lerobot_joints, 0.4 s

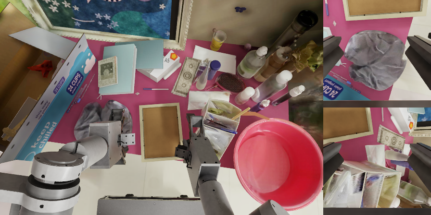R joints 130 -90 -123 -100 -2 98 -35, 475 -116 184, 66 8 -75, 75 -7 65, 73. L joints 9 81 5 -89 -65 76 -15, 459 73 176, 26 -5 -96, -97 -3 -26, 72. Camera 371 -45 775, 27 1 -96, 1 -100 -1
{"right_j1.pos": 130.3, "right_j2.pos": -89.7, "right_j3.pos": -122.6, "right_j4.pos": -100.2, "right_j5.pos": -2.3, "right_j6.pos": 97.8, "right_j7.pos": -34.7, "right_grip.pos": 99, "left_j1.pos": 8.7, "left_j2.pos": 81.3, "left_j3.pos": 4.7, "left_j4.pos": -88.5, "left_j5.pos": -64.6, "left_j6.pos": 75.6, "left_j7.pos": -14.7, "left_grip.pos": 97}

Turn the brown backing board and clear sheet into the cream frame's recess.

{"done": true}
